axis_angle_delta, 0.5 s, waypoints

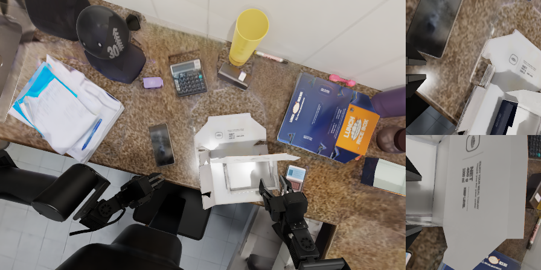R 264 -318 131, 57 21 -80, 46 -88 10, 56. L 153 51 105, 36 -42 -83, -66 -74 9, 12. Camera 337 -51 724, 1 0 -100, 29 -96 0

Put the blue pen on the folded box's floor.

right position: 0.8 -1.3 0.1; rotation: 0.36 -0.02 0.93 3.2; gripper: 5.5
left position: -0.3 6.1 -0.4; rotation: 0.28 -0.10 0.95 5.4; gripper: 1.7
